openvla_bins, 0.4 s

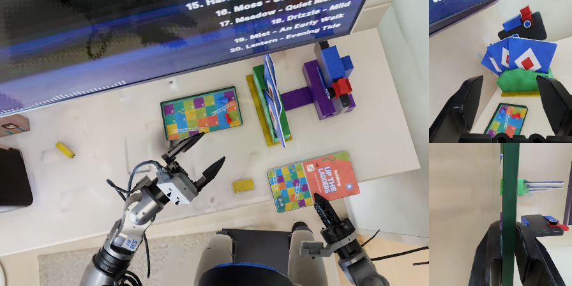R 218 116 817, -48 -85 21, -11 -17 -98, 11. L -8 11 705, 76 -65 5, 61 74 28, 57. Camera 850, -12 -18 -98

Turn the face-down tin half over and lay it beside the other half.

125 127 109 125 125 127 0 136 157 131 137 172 115 70
